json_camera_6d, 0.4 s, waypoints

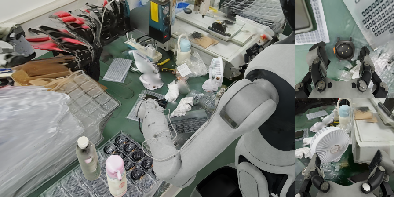R 457 -185 1389, -69 -32 65, 70 -53 48, 120. L 38 151 1326, 14 39 91, 90 34 -28, 75. Camera 1075, 0 -69 -72
{"right": {"position": [0.457, -0.185, 1.389], "rotation": [-0.189, -0.787, -0.587, 0.700, -0.527, 0.481], "gripper": 0.120}, "left": {"position": [0.038, 0.151, 1.326], "rotation": [0.418, -0.857, 0.301, 0.899, 0.340, -0.277], "gripper": 0.075}}

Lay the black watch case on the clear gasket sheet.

{"right": {"position": [0.457, -0.185, 1.389], "rotation": [-0.189, -0.787, -0.587, 0.700, -0.527, 0.481], "gripper": 0.120}, "left": {"position": [0.038, 0.150, 1.324], "rotation": [0.416, -0.858, 0.300, 0.899, 0.338, -0.280], "gripper": 0.057}}
